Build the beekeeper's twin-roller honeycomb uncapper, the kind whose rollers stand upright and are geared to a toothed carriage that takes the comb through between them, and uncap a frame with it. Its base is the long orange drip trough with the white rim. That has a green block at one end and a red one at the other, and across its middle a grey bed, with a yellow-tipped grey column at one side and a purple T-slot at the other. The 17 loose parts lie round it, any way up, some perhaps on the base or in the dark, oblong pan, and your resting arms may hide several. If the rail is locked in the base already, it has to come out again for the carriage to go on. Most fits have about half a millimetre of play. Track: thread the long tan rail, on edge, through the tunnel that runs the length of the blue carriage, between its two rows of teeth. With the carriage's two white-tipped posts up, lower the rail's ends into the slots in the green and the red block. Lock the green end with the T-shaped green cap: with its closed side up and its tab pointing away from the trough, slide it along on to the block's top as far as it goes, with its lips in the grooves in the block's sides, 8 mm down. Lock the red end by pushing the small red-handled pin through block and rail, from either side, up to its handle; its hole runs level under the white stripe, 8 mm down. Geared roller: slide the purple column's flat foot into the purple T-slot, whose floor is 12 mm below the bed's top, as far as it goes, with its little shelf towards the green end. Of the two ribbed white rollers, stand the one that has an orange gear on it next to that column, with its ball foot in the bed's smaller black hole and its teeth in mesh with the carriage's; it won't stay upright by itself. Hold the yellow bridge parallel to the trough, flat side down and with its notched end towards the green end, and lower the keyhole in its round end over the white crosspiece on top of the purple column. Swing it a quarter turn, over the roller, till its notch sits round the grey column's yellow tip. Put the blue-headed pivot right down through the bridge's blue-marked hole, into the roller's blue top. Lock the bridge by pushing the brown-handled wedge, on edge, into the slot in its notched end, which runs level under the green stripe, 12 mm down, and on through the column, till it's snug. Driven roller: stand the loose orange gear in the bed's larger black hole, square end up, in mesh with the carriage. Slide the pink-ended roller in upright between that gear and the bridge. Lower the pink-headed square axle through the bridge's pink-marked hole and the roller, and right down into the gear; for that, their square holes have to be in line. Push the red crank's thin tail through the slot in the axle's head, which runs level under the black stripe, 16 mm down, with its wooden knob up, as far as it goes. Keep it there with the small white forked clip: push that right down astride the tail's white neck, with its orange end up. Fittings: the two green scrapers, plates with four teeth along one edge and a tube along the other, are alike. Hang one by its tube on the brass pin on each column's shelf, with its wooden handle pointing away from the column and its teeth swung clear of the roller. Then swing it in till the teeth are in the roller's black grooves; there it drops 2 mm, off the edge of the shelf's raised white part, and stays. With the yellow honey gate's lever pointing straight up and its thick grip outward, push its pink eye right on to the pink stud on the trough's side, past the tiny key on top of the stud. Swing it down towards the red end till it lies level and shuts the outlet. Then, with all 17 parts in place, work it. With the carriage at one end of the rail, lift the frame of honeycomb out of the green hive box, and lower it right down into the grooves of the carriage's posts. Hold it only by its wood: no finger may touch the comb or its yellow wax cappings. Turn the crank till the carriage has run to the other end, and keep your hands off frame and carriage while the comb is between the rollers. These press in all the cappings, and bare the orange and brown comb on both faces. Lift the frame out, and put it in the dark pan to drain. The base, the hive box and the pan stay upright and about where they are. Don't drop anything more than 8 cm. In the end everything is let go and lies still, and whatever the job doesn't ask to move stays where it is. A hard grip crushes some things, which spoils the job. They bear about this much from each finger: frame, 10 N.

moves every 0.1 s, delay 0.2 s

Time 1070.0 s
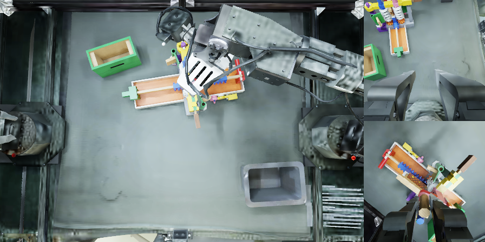C586 R517623285498600500430498429016 L420596253568574502501497600026

R496515492499521498500
R500500500500500500500
R500500500500500500500
hold
